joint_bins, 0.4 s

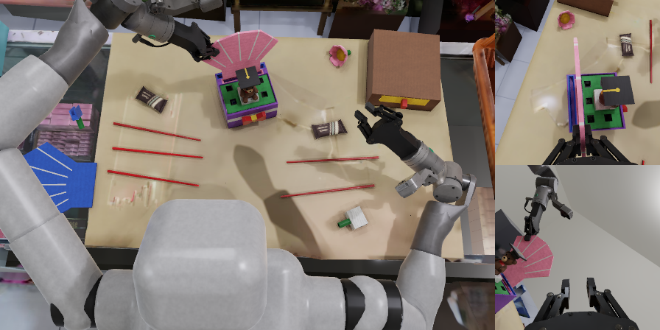R joints -9 31 24 -96 31 -54 60, 380 -272 234, 46 78 42, 25 -57 79, 22. L joints -117 32 116 -70 -81 36 -53, 537 44 208, 14 -64 -76, -96 -28 6, 5. Camera 2 -45 1040, 31 1 -95, 2 -100 -1

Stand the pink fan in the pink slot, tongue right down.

128 128 128 128 128 128 128 82 129 128 128 127 127 127 130 0
